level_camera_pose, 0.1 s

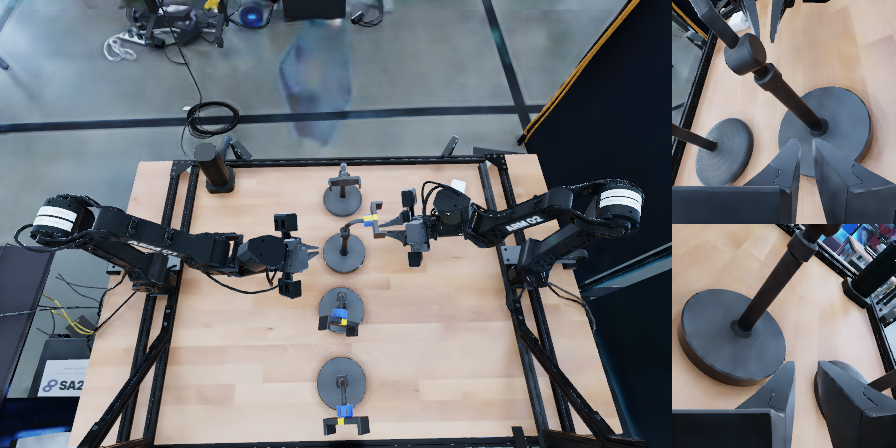R 114 825 370, -93 35 9, -14 -57 81, 11. L -56 796 302, 76 54 36, 5 50 -87, 7. Camera 923, 0 91 42, 100 0 0
R528706343407535509486443581011 L486699326576554536505550413007

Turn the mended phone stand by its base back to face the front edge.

R527711344409542508488457589000 L485705325578557526503538408000
